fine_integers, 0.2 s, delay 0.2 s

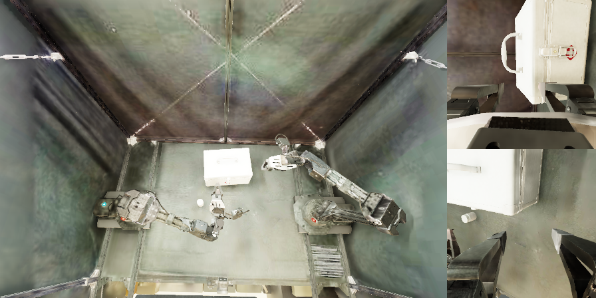R 178 -204 229, 14 47 -87, 16 -88 -44, 55. L 82 33 203, 96 -9 -28, -28 -1 -96, 53. Camera -175 8 1137, 44 0 -90, 2 -100 1
17823,-20421,22890,-26508,-1767,-2355,5460,8187,3335,20350,-13968,14726,-11402,5280

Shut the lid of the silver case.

17825,-20425,22886,-26504,-1779,-2353,5460,8402,3262,20845,-14170,14702,-11396,5211
